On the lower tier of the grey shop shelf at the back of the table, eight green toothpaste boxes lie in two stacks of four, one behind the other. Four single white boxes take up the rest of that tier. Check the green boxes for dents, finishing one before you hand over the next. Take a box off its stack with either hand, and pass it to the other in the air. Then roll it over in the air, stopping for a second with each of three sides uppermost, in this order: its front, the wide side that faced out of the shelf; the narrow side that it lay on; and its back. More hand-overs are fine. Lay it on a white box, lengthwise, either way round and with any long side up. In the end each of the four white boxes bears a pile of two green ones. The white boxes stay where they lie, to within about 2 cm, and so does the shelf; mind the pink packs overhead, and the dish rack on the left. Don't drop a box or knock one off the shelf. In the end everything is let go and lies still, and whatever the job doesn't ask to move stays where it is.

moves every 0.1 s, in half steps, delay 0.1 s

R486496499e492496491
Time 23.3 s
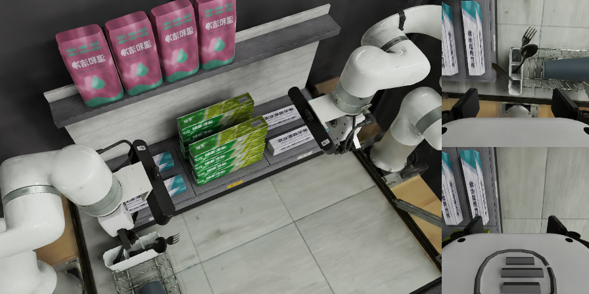C560 R574704376501600505539504408089e671633410 L451699317502600506456496590089e350642275

R450490498498498504500e471484468
R402484501496498509500e443472445
R364484508495498510500e412468436
R342492517492494510500e386470440
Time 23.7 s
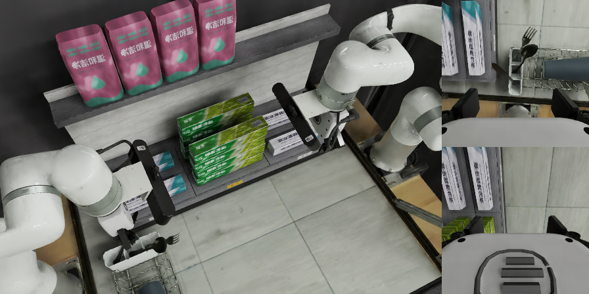C560 R559702377496600502540504408089e664630404 L451699317502600506456496590089e350642275

R334500528490494511500e375480456
R345508538490496511500e382492478
R376510538492498510500e402500496
R422508526494500506500e439502504
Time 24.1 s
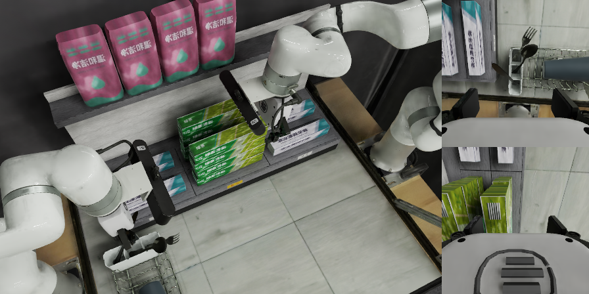C560 R524703384488599495544501410089e641626397 L451699317502600506456496590089e350642275

R468502510e478502502
R493500500
hold
hold
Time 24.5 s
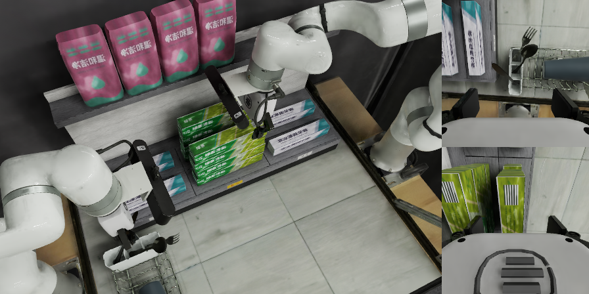C560 R520703386487599494544500410089e635627397 L451699317502600506456496590089e350642275

hold
hold
R493508500500500500478
R487518501500500500478
R487526501500500500484
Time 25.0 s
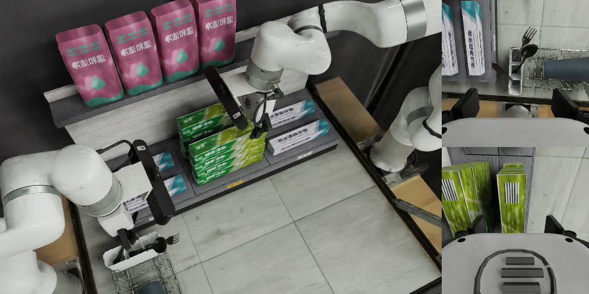C560 R519705386486599493544500410071e634627397 L451699317502600506456496590089e350642275

R491528501
R496530500
R497532499
R499530498
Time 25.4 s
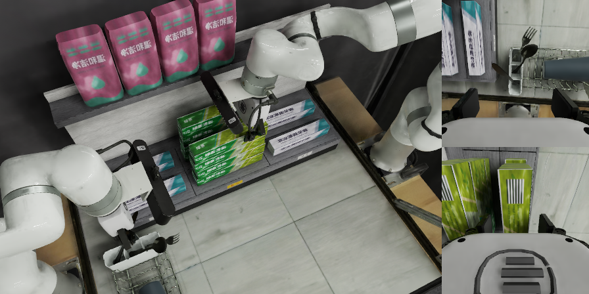C560 R517710386486599493544500410068e631627397 L451699317502600506456496590089e350642275

R501530497
R501518497500498500460
R502508499502498499460
R502502499500500500469
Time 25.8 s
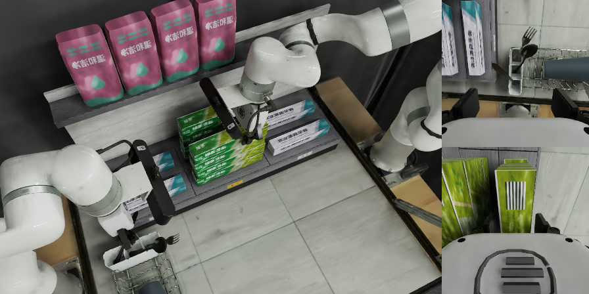C560 R517714386486599494544501410038e630627397 L451699317502600506456496590089e350642275

R501500497500500500488
R502502499500500500491
R500500500500500500492
R500500500500500500492
R502484496 L513490506504500500500
R504468491 L528480511509500499500
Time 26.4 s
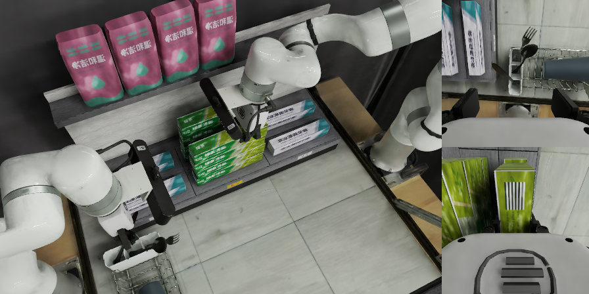C560 R517714385486599494544500410035e630627397 L451698317502600506456495590089e351642275

R508446471 L548466518518500499500
R514432454 L561458524523500500500
R514422438490506499490 L578446528528500500500
R512420434481512495490 L590440532529500498500
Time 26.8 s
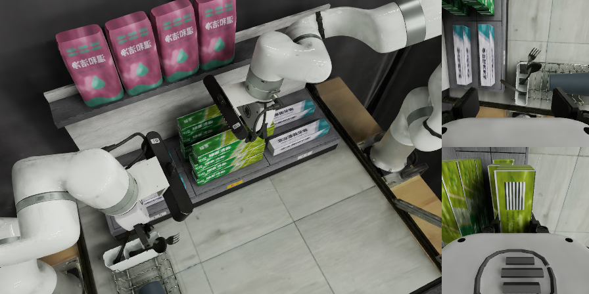C560 R521702376489599491542496409035e633627396 L463690323502597523455480587089e360636277

R502420438475516494490 L597436532529502498500
R499424437473520493490 L597438532529500498500
R497450460470522493490 L569460521529500498500
R496470479470520493490 L541482510529502498500
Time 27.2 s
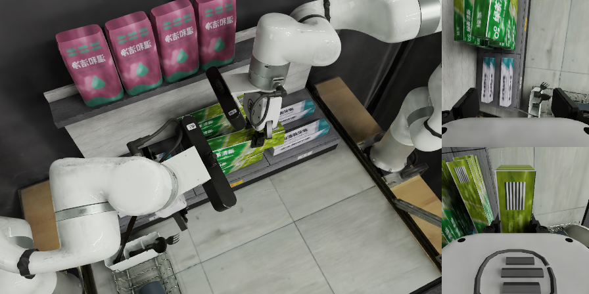C560 R522688363492596471528475407034e633627396 L481678330503589545454462580089e373630278

R499482491470522490490 L527494507529502498500
R499480487470522490490 L526500508528500500500
R499482487472522489490 L526504508529500501500
R499482487473524491490 L526504508529500501500
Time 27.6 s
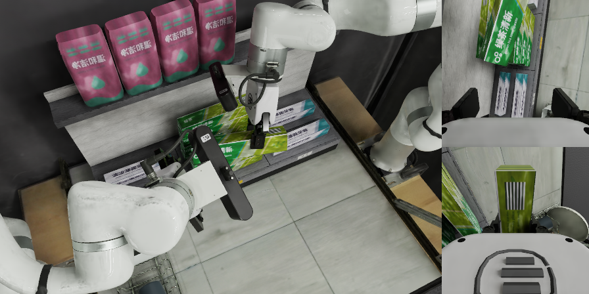C560 R522684360494587452510453412034e634627397 L486676333504577564453445569089e377629278

R501480486470524490490 L526504505528500500500
R502480487470522490490 L526502508528500500500
R500482488470522490490 L526504508529500501500
R502482487470522490490 L527504507529500501500
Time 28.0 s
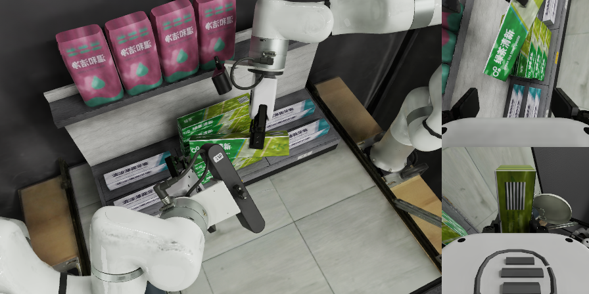C560 R522679356490575434491434426034e636627397 L492676335504561579452432555089e382628278

R503484489472522489490 L526504505529502501500
R502484487470522490490 L526504505529502501500
R501484486470522490490 L525506506528500500500
R502484487472522489490 L527506507528500500500
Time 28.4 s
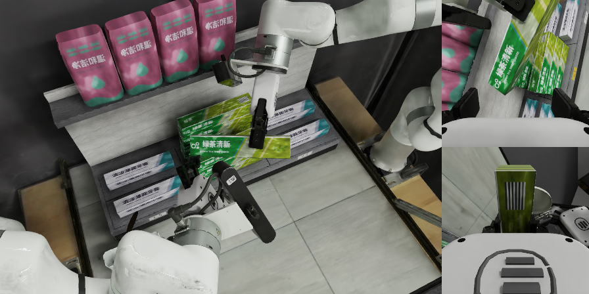C560 R522676353485561423477422443034e639626397 L496675337505544590451423541089e388628279

R503484486470522490490 L527506507529500501500
R503484486470522490490 L529506506529500501500
R503486486472520489490 L529506506528500500500
R502484485470520490490 L529508506526500501500
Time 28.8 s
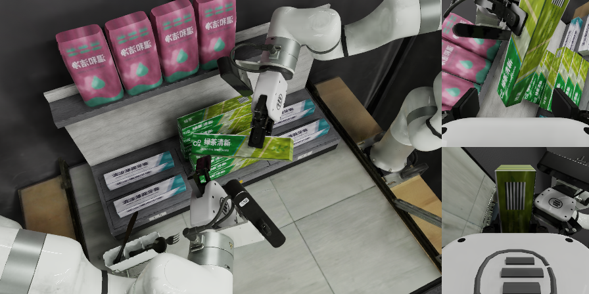C560 R522672349475544414462414467034e644626397 L502674339504522597450416521089e398627284

R502482485470522490490 L527508507524500502484
R504484484471522487490 L527508507523500503484
R505484481475518490490 L524504504517500501488
R505486478480514494490 L521504504510500501500
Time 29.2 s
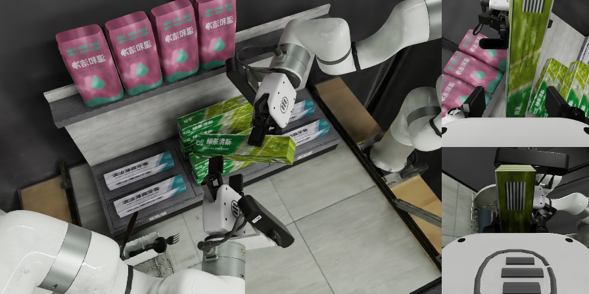C560 R522667345462525411451413496034e649627396 L507674341503502600450414503074e409628291

R504492488489508497490 L513500502
R504494488 L507498500
R499488487 L504492500
R501486483 L503492501
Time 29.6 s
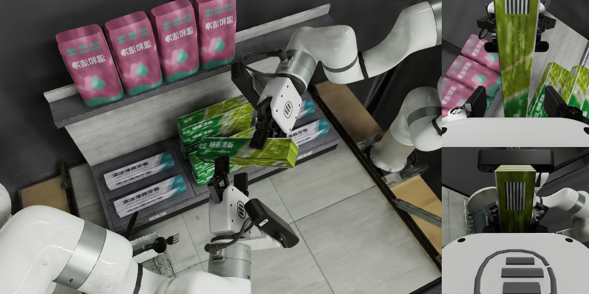C560 R523666343460522411450414502034e652627396 L509674342503500600450413502073e412629293

R498476471 L503482501
R499468456 L501472502
R502470457 L500472500
R499476468 L498478501
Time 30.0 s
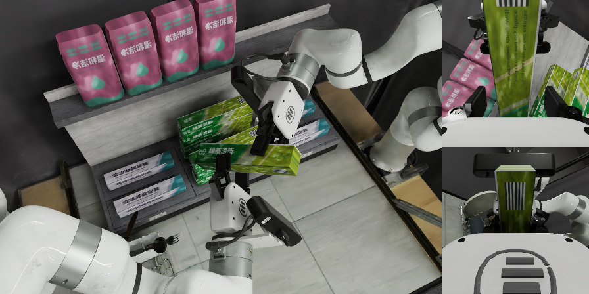C560 R523661335460522411450414502034e652627396 L510669341504500600450413502073e411628292

R498486485 L498490501499500498460
R500494493 L499496503499500498460
R498498501 L501498502500500500463
L500500500500500500482
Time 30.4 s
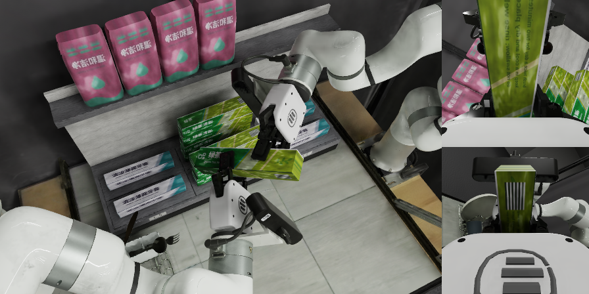C560 R523660333460522411450413502034e652627395 L510668342504500600450414502039e410628291

L500500500500500500488
L500500500500500500488
L500500500500500500488
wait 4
R499498503500500500540
R499498503500500500540
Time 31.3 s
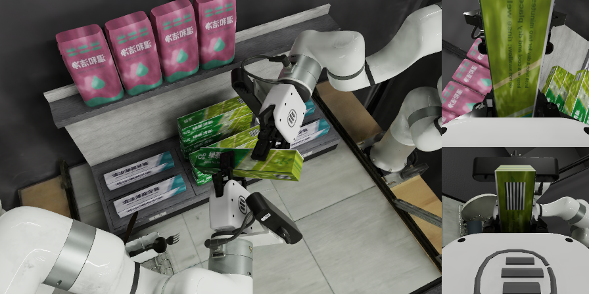C560 R523659333460522411450413502042e653627395 L510668342504500600450414502039e410628291

R506496513500500500539
R511496522500500500520
R510496529500502500508
R511496526
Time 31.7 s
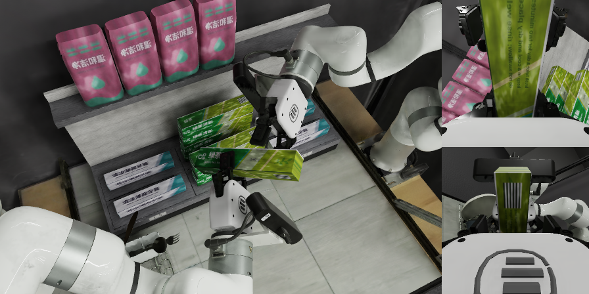C560 R524658336460521411450413502080e654627395 L510668342504500600450414502039e410628291

R511496526
R511496526
R509496527
R511496526
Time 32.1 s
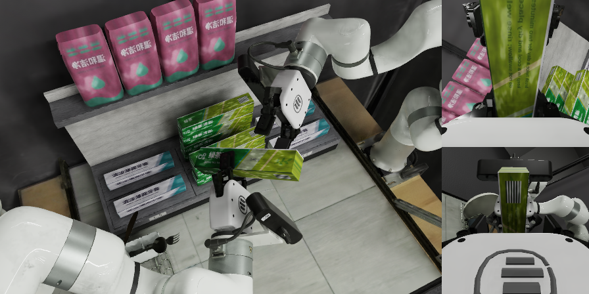C560 R526657342460521411450413502080e657628395 L510668342504500600450414502039e410628291

R508502525498502497492 L500500500502500515490
R506508525497504495492 L500500500502500529490
R506512525495510491494 L500502500501500548490
R506512525492514491500 L500500500503500563490
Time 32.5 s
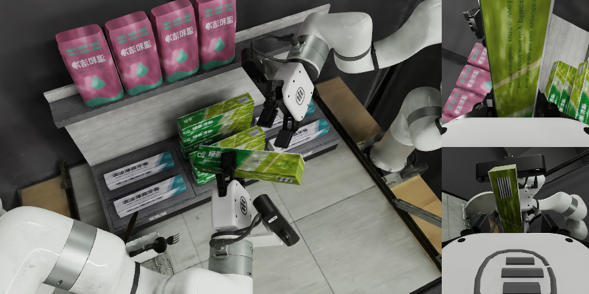C560 R527657346458521412448415505074e659628395 L510668342504500600466406501039e410628291

R507514524491514489500 L500498500502500550490
R508514525490516487500 L500500500501500537490
R507512524490516487500 L500500500500500519490
R509514523490514487500
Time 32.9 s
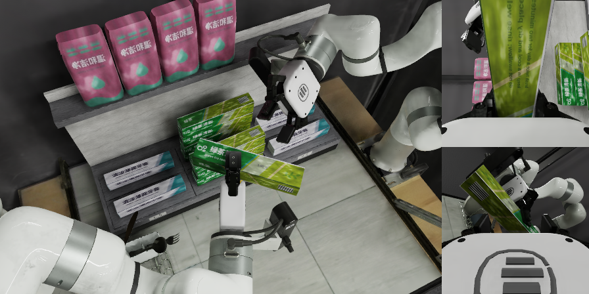C560 R528659351450518416442420517073e665630395 L510668342504500600500400500039e410628291

R507514524490516487500
R506514525490516487500
R508512521491514489500
R506514522490516487500
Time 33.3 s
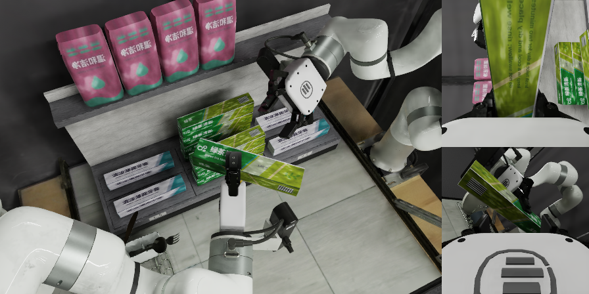C560 R529661357441517421438428532073e671632393 L510668342504500600500400500039e410628291

R509512523490516487500
R509514523490516487500
R506512522491516489500
R508514521493514488500
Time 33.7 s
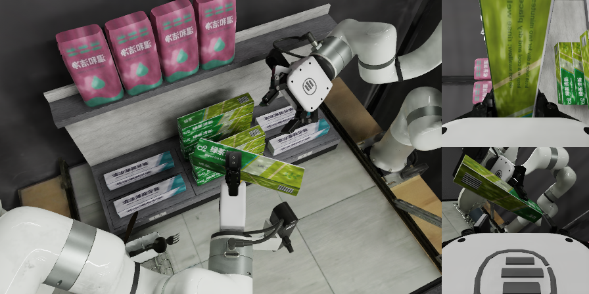C560 R530663362432517428437437545073e676635392 L510668342504500600500400500039e410628291

R508512521491514489500
R506512522491514489500
R506510513495510491500
R505506504497506495500
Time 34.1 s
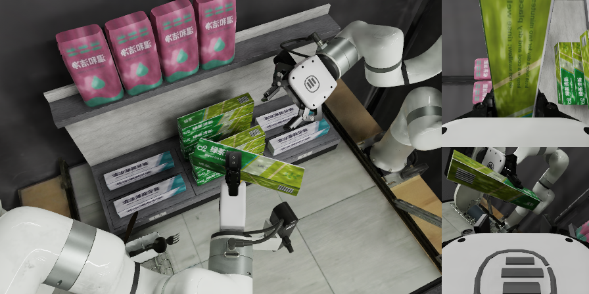C560 R531665366427518434437445555073e679637391 L510668342504500600500400500039e410628291

R504508507497504495494 L491504496493498500490
R504512514497504495494 L481510493487496501490
R504512518494510494495 L478508490476496503490
R505512520492512491500 L478510490464494503490
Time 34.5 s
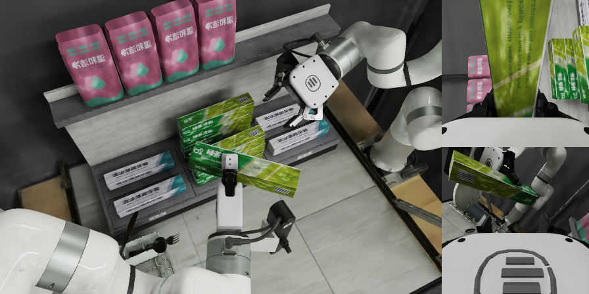C560 R532667369424519437438449560068e681638390 L507672340502513599503401513039e407628289

R508514516491512489500 L479502492465490500490
R504514518491516489500 L481502493466490502490
R505514516493516488500 L480506491463492501490
R507512515493514488500 L479504492463492501490
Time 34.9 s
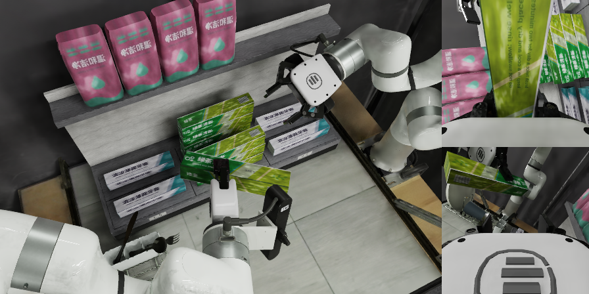C560 R533669373420521444441458569068e684640389 L502674338495537593504407537039e403627287

R506512517491514489500 L479504492464490503490
R506514517491514489500 L480506494463490501490
R506514517490514487500 L481506493463490501490
R506512517490516487500 L480506494466490502490
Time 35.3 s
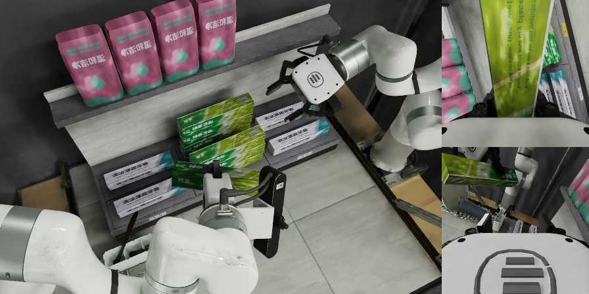C560 R534671377416525452446470579068e687642388 L497677335487564576503424565039e400627286

R506512517493516488500 L480508494464492503490
R507512515494514490500 L480508494464492503490
R502508508496508493500 L488500500481492500490
R502508508496506493500 L490502499482494501490
